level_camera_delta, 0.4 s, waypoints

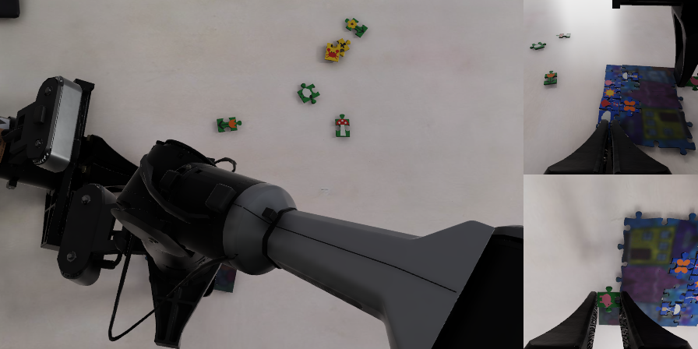R -21 803 169, 4 100 -3, 17 2 99, 18. L -73 820 259, 89 44 -9, -9 -2 -100, 1. Camera 831, 5 95 31, 100 -6 0

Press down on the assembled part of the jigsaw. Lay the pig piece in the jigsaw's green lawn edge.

R492503505503500504496 L500500500500500500499
